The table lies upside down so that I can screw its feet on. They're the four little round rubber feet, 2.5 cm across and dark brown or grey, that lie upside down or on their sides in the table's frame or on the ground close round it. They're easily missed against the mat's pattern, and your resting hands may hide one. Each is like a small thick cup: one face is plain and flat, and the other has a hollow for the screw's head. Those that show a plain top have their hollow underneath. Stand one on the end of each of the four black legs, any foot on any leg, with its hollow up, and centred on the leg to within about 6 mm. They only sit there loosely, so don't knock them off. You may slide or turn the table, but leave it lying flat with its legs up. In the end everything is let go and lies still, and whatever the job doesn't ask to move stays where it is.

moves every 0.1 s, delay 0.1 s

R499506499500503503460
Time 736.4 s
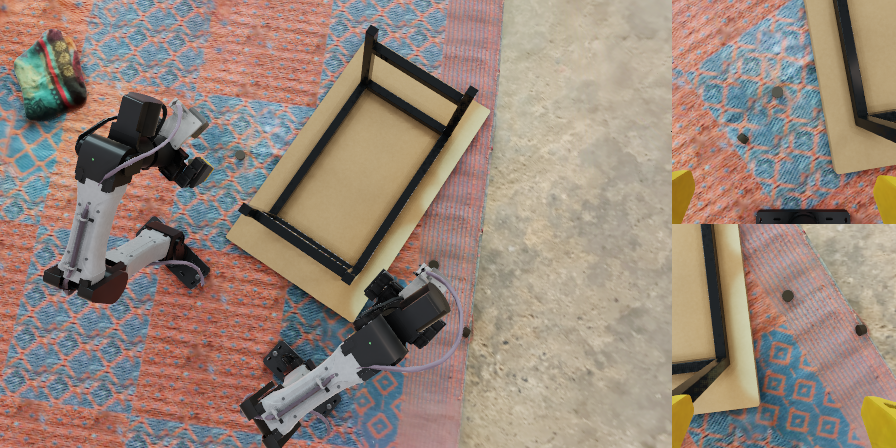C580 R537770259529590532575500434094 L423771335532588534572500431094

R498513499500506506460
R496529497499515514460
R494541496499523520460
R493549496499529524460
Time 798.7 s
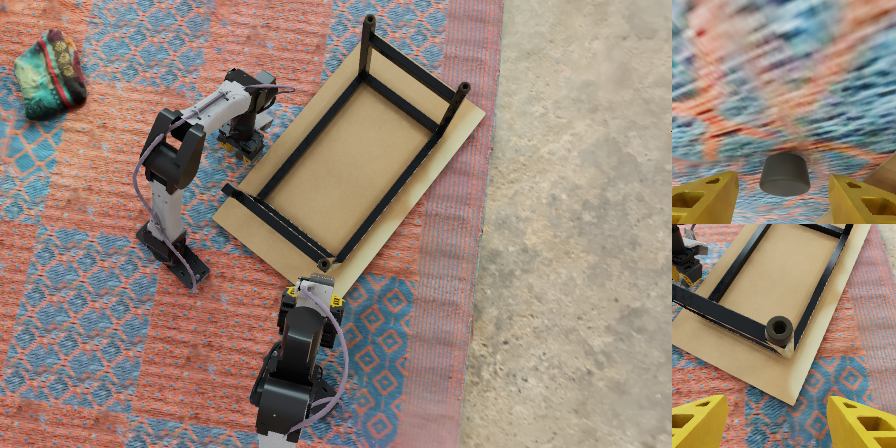C580 R494758261516574566597499478055 L435838353478593470583502445043

L501501501500501500495
L502499501
L502499502
L502499501
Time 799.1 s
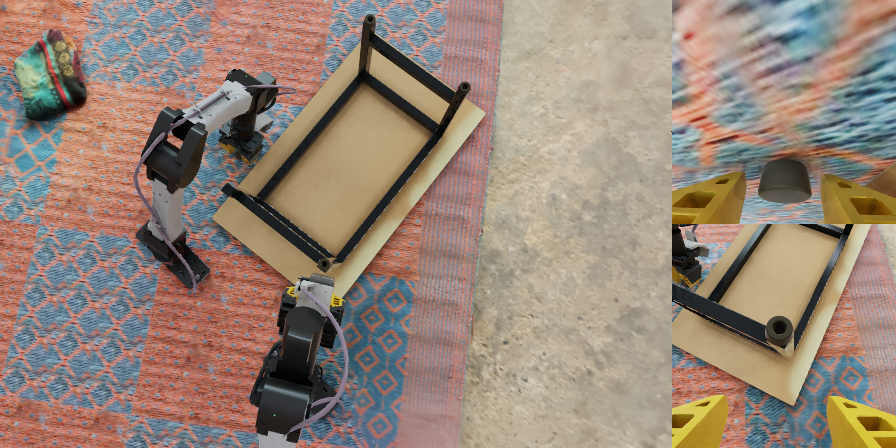C580 R494758261516574566597499478055 L435838353478593470583502444038

L502499501500500499473
L501499501500500499473
L501499501500500499487
L501499501501500499489
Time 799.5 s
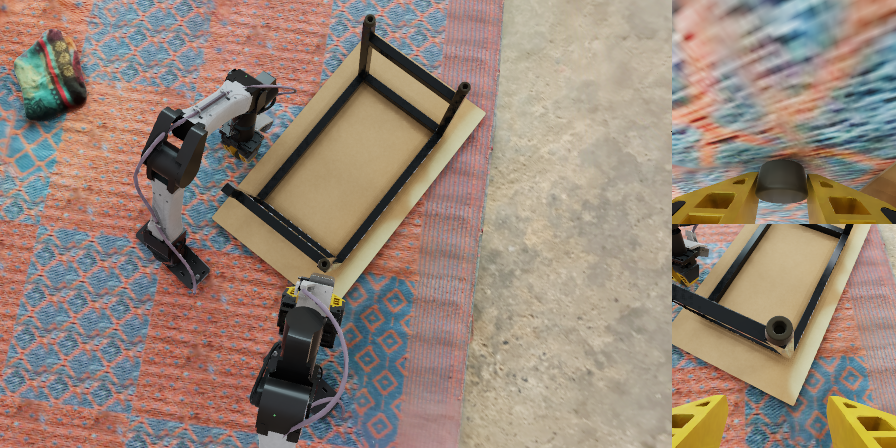C580 R494758261516574566597499478055 L435838353478593470583501444023

L501499501501500500489
L501499501500500500489
hold
L501499501
L501499501
L501499501
L501499501
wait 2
L500498500504502497490
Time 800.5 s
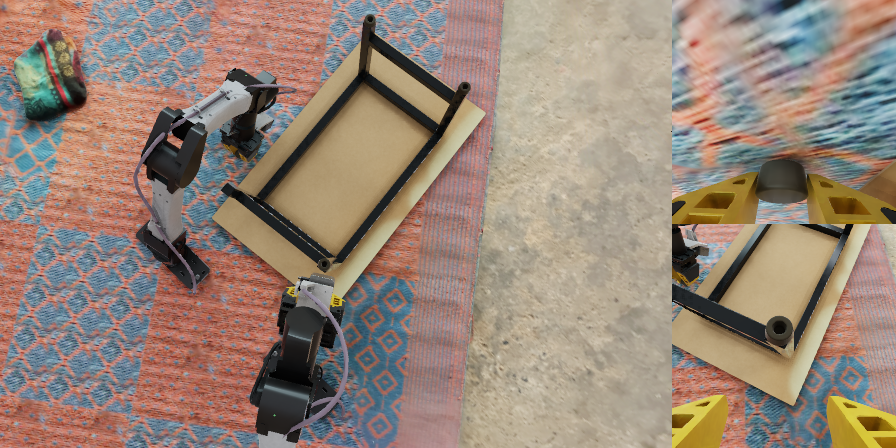C580 R494758261516574566597499478055 L435838353478593470583501444023

L500496501507503495490
L497490501515508489490
L494486503522513483490
L488484506526516479490
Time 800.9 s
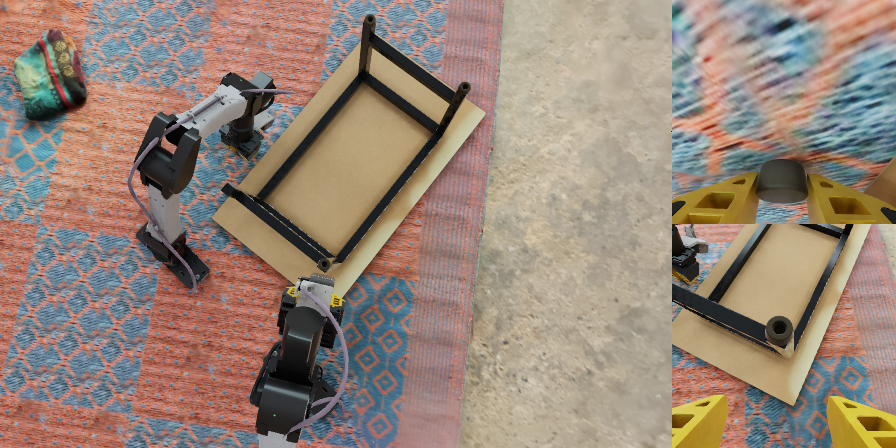C580 R494758261516574566597499478055 L437838356489599487580501440023

L482484506526518478490
L479490507525519476490
L480495505523522475490
L483500502521523473490
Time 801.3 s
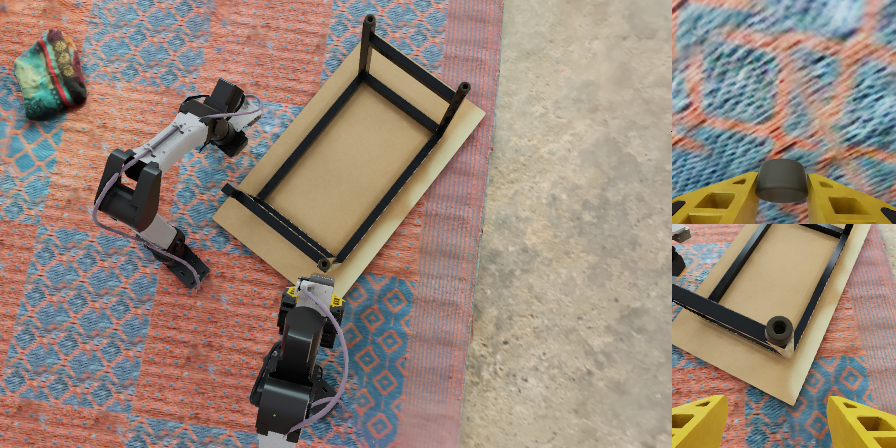C580 R494758261516574566597499478055 L430835364516596523571505430023

L487503501520525471490
L493505498519526469490
L498506495518527467490
L505506491516526468490
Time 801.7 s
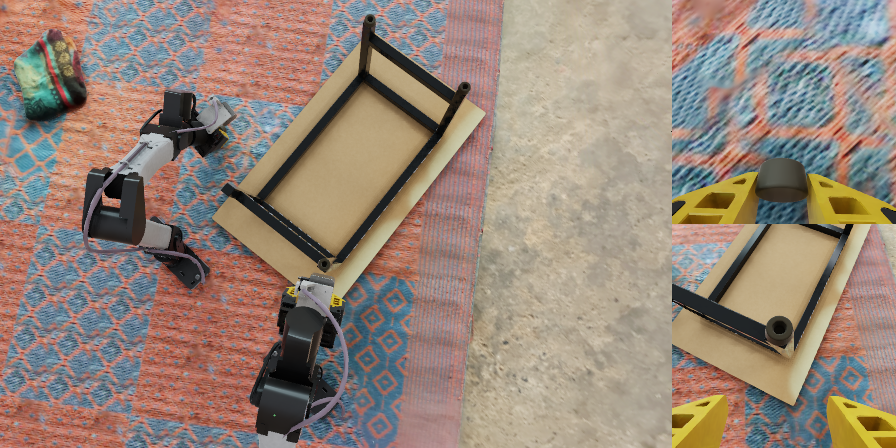C580 R494758261516574566597499478055 L423837370542581540562506422023

L509508487513525469490
L513506483510521473490
L513503484508518475490
L512501483505514481490
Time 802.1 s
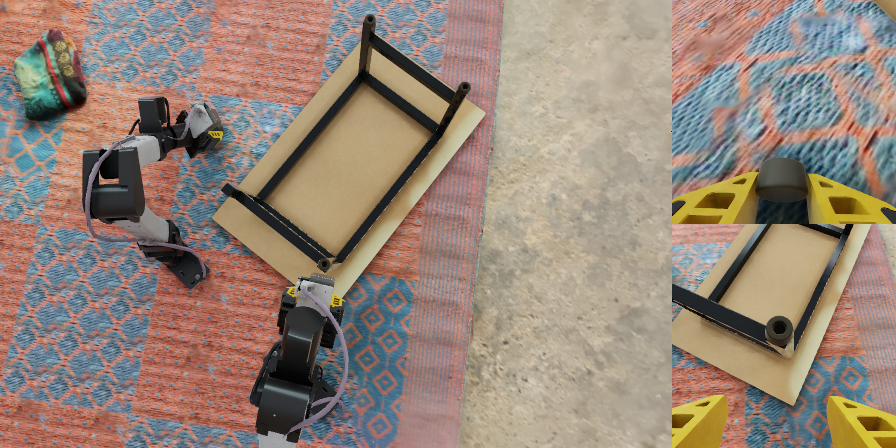C580 R494758261516574566597499478055 L423840373569560541548505412023

L510501484503510485490
L508501486501507491490
L505501487500504493490
L503501488499503495490
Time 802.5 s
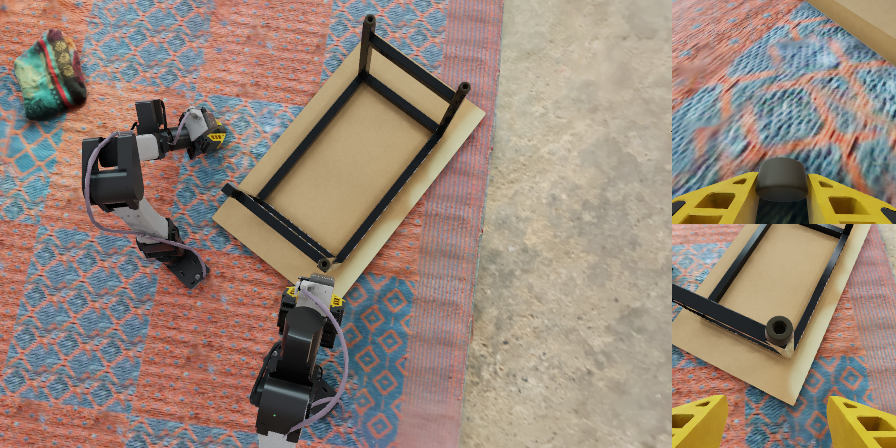C580 R494758261516574566597499478055 L426841372579549537540504408023

L503501489499502496490
L503501489498502496490
L502501491498501497490
L501500494
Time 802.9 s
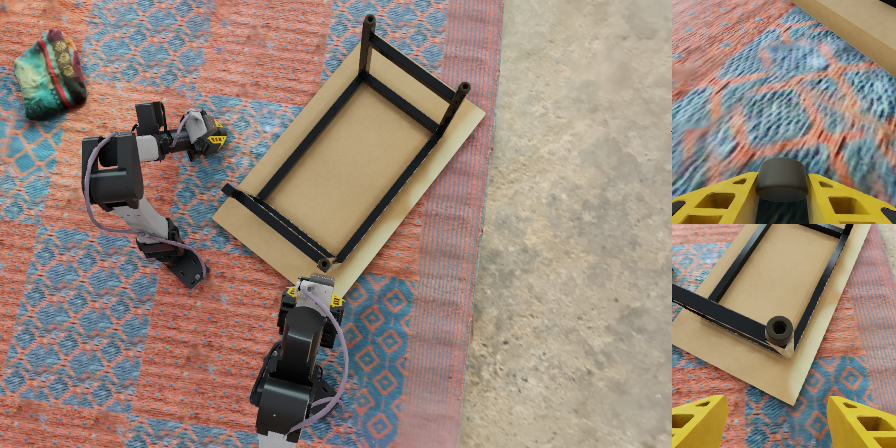C580 R494758261516574566597499478055 L426841370581547535539502408023

L501500497
hold
hold
L500500500500500500534
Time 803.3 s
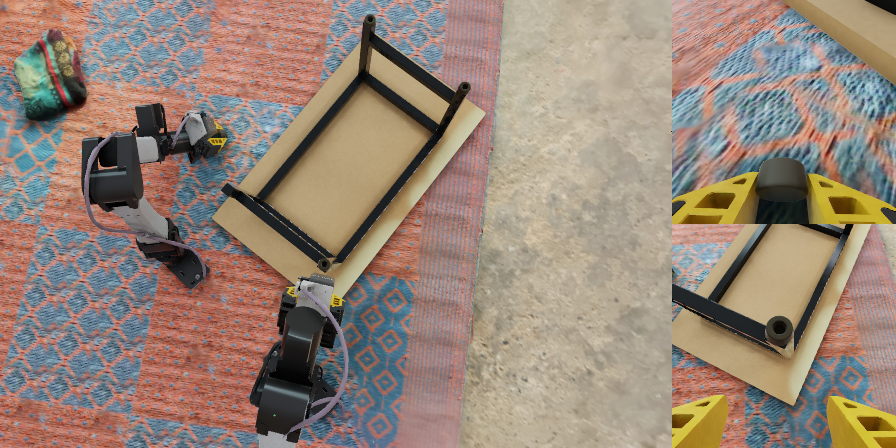C580 R494758261516574566597499478055 L427841369581546535538501408023

L500500500500500500534
L500500500500500500520
hold
hold
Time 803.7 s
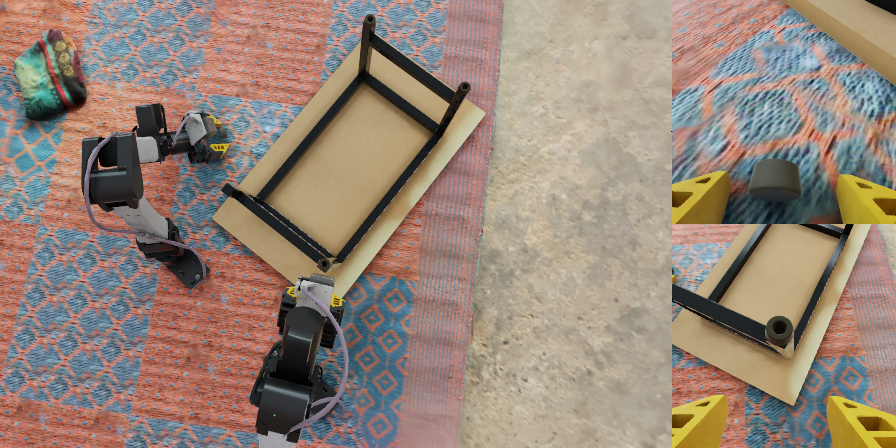C580 R494758261516574566597499478055 L427841369581547535538501408056

hold
L500499500499500503506
L499499500498500507506
L499496503496500517500
L497494508495500526500
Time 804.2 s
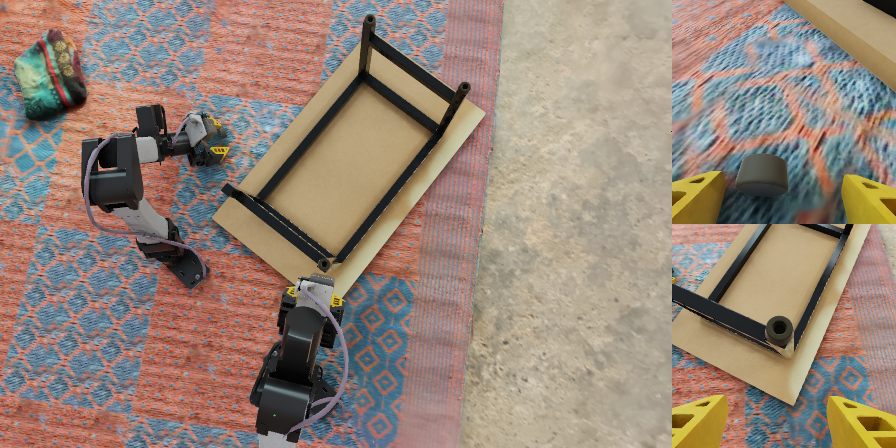C580 R494758261516574566597499478055 L427841367581549532538496408061

L497494512495500535500
L495493516496500540500
L494493519496500542500
L492493521495498543500
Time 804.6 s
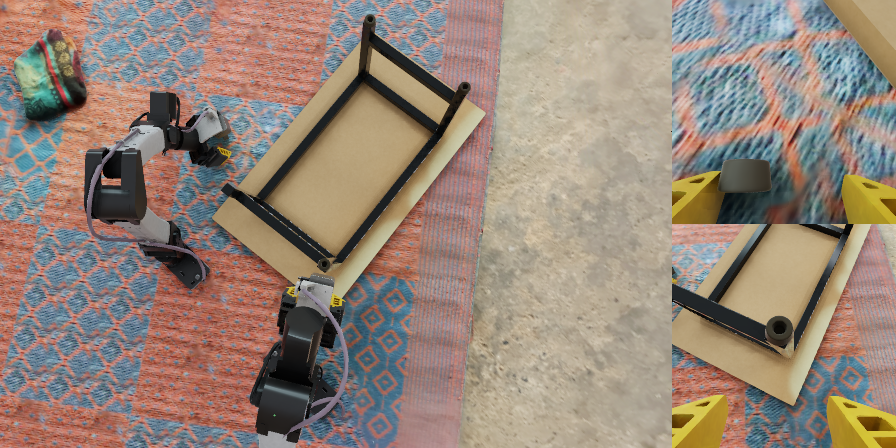C580 R494758261516574566597499478055 L428840364559579515535492407061

L491494520495498544500
L491498519494497544500
L490502518494497545500
L490502518494497544500
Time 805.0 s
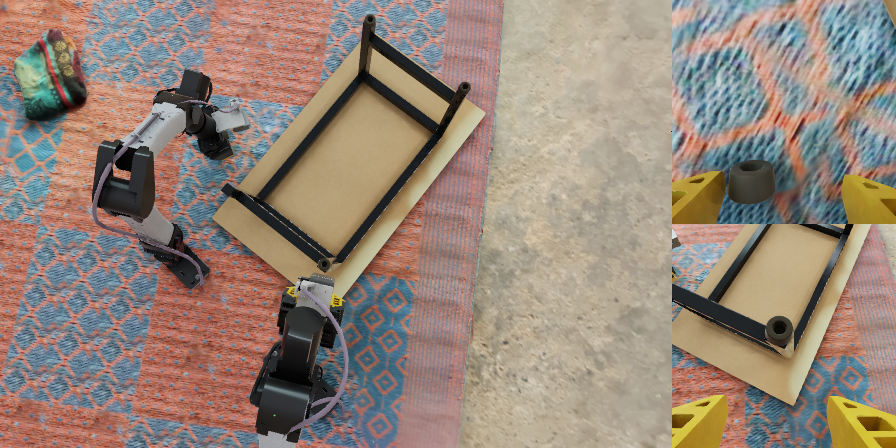C580 R494758261516574566597499478055 L428838365522598500533492406061

L491501519496497543500
L491501519497497542500
L492501518499498537491
L493501518501499532491
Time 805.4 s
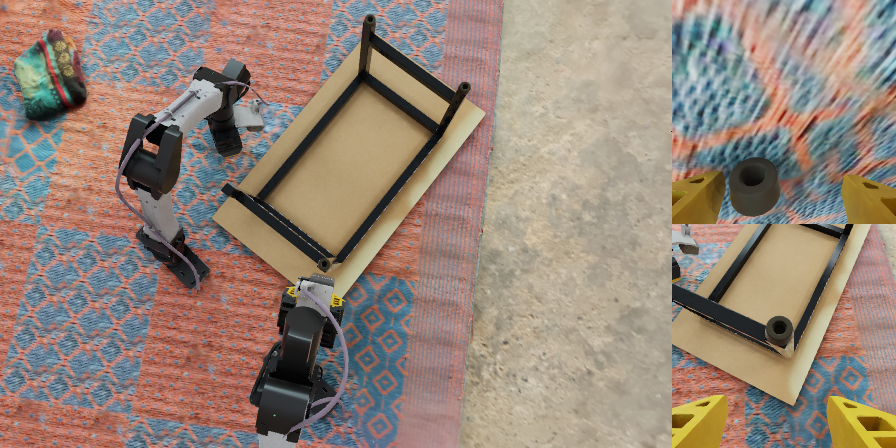C580 R494758261516574566597499478055 L427839365481597484535491407058

L495499517503499524487
L497498516505500518491
L498497514506500511495
L499497512506501507500
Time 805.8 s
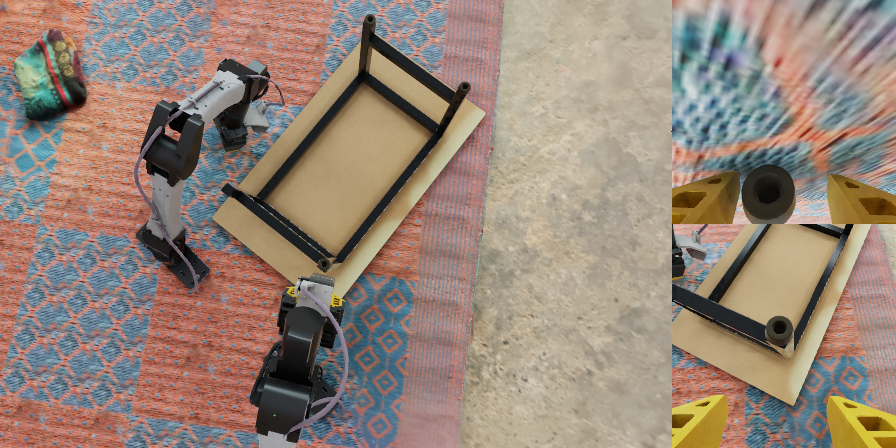C580 R494758261516574566597499478055 L426839367464591480537495407045

L500497511506501505500
L501497510505502504500
L502497509504502504500
L502497507503502503500
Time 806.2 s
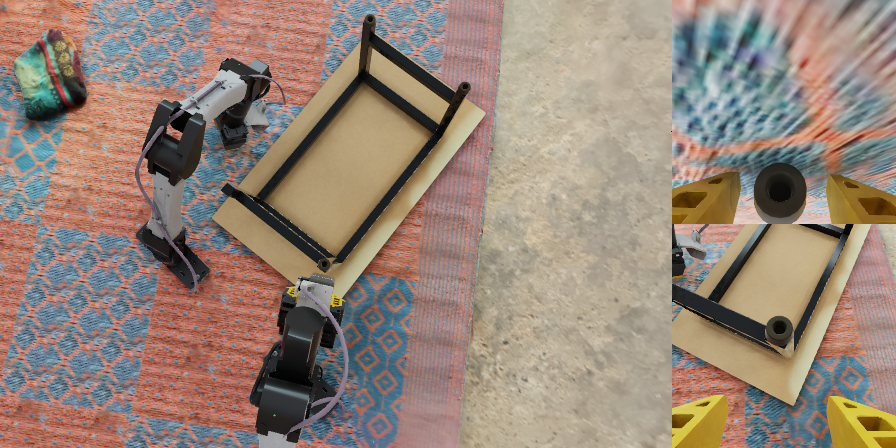C580 R494758261516574566597499478055 L426838368461591483537499407044

L501499504502501502500
L500500502
hold
hold
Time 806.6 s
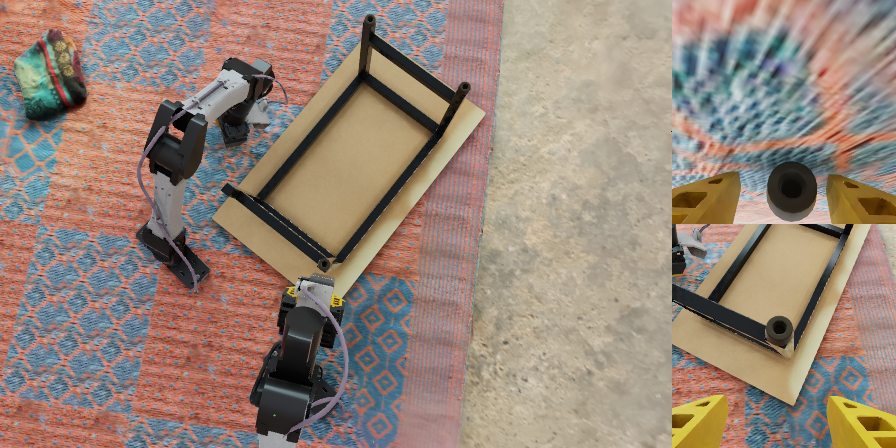C580 R494758261516574566597499478055 L426838369459590485536501407044

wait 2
L502500499
L504500498
L505500498
L505499498
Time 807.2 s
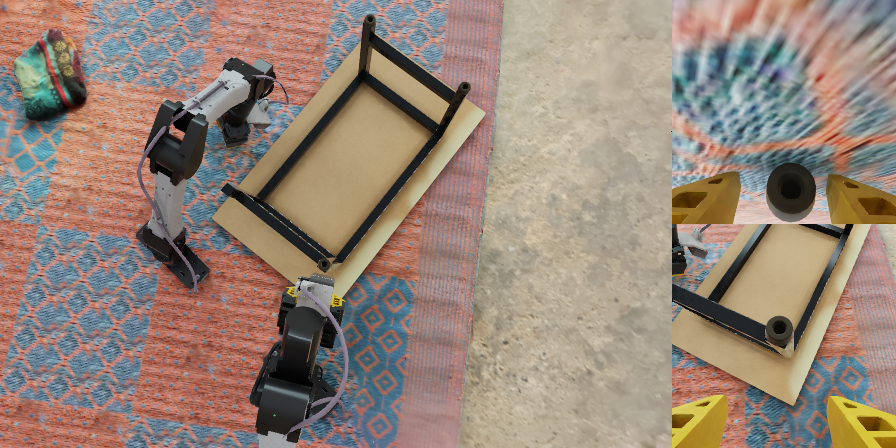C580 R494758261516574566597499478055 L427838369459590486536502407044

L503500498
L501500498
L500500498499498500494
L500500498499499499494
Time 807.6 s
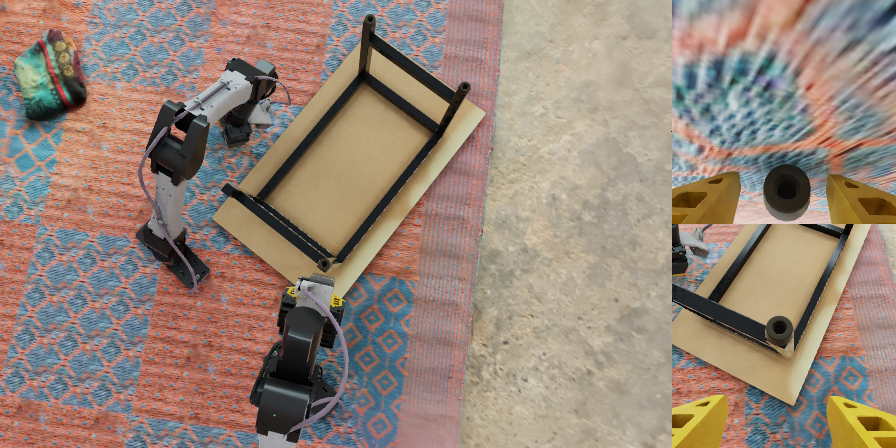C580 R494758261516574566597499478055 L427838369459590486536502407043

hold
hold
hold
hold
L500500499500499500472
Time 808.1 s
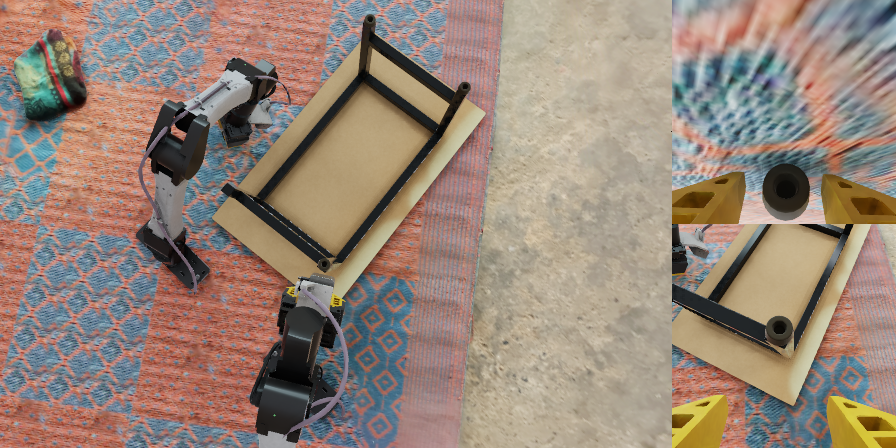C580 R494758261516574566597499478055 L427838369459590486536502407039

L500500499500499500472
L499500499500499500487
L499500499500500500489
L499500499500500500489
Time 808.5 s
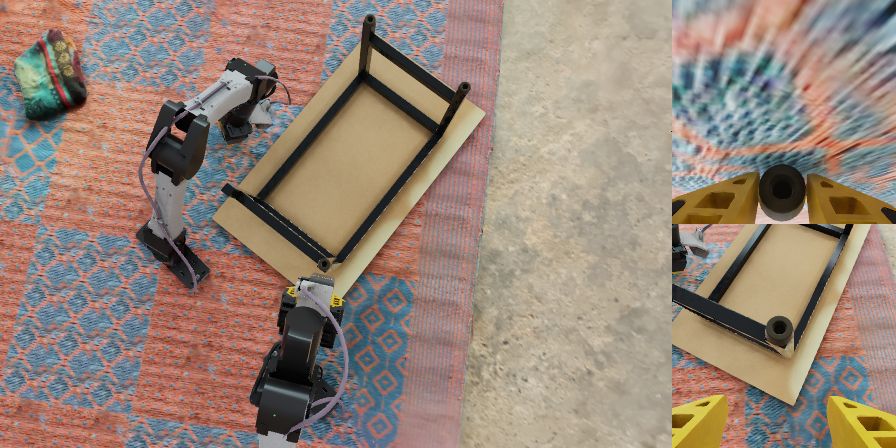C580 R494758261516574566597499478055 L427838369459590485537501407023

L499500500500500500489
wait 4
L500492497501499499490
L500483494
L499462484504497494490
L498443477508495490490
L499429470512493485490
L500426467514492483490
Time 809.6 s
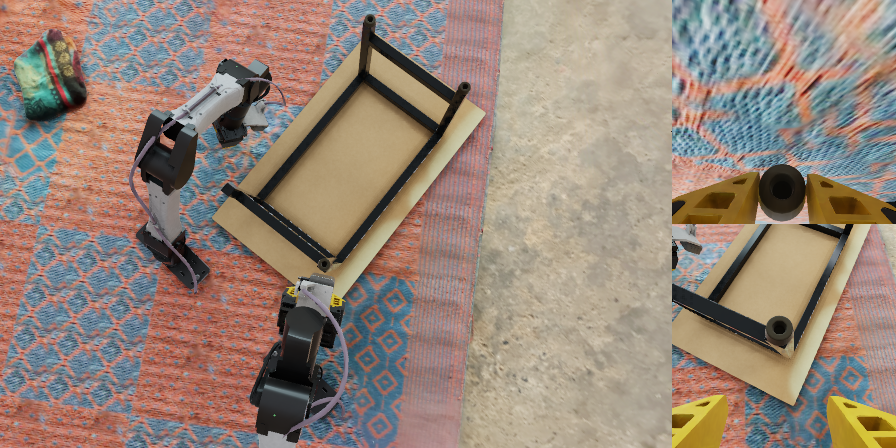C580 R494758261516574566597499478055 L426824362466594489540504409023

L499431462515492482490
L499435460515493481490
L499437458516494479490
L499439457517494478490
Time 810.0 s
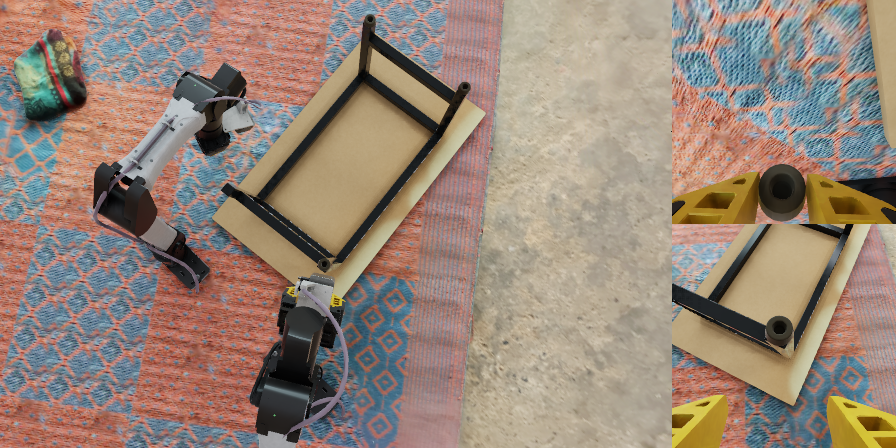C580 R494758261516574566597499478055 L424801349486599506549512413023

L499441455518495476490
L500442454519496476490
L504445452518499473490
L508446451517501471490
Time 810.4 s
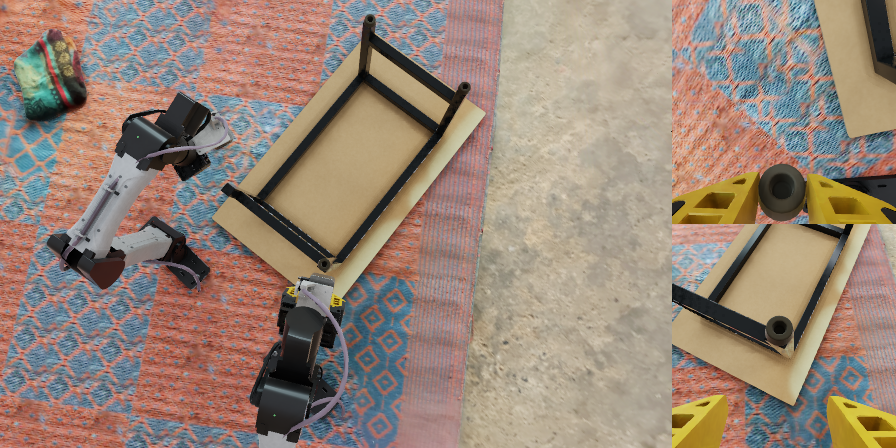C580 R494758261516574566597499478055 L422783336508596526554518418023

L517450452513505468490
L523453452510508466490
L526462460504509469490
L525470468500509473490
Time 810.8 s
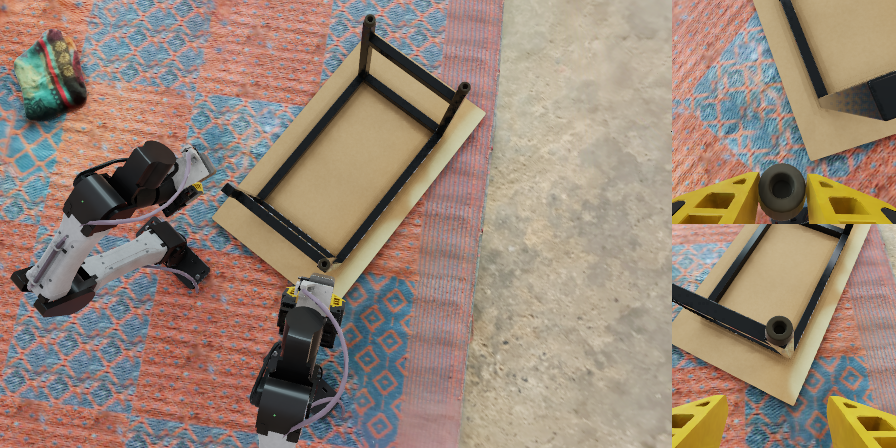C580 R494758261516574566597499478055 L429769318546580539550513414023

L519479479497506481490
L513486484497504486490
L507493491497502492490
L504496495498501496490
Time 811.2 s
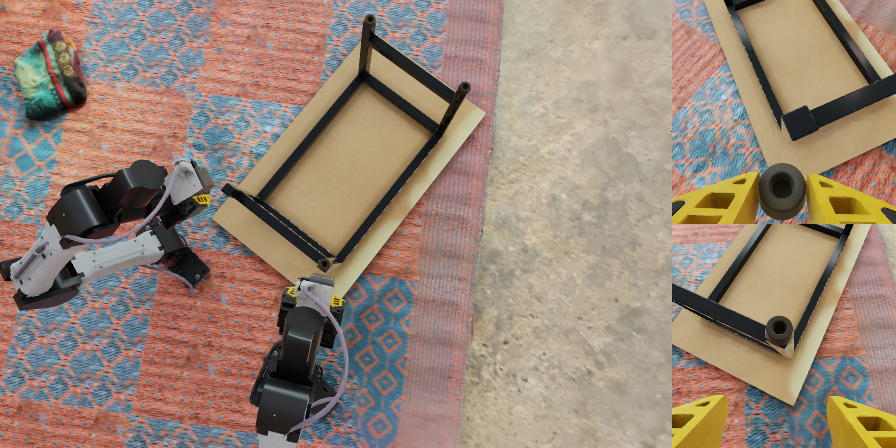C580 R494758261516574566597499478055 L434764314561571535546504411023

L502498497
L501498498
L501498499
L501498499
